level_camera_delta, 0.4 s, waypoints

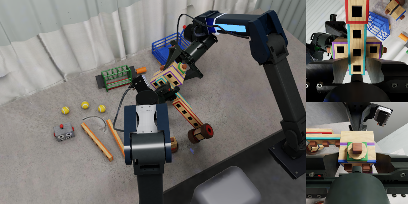R 60 785 689, -70 33 -64, -64 -68 35, 63. L 34 784 638, 29 23 93, -71 71 4, 31. Camera 1037, 0 81 59, 100 1 0

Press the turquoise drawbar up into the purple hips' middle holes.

R490485474488497501459 L503497505502502501469
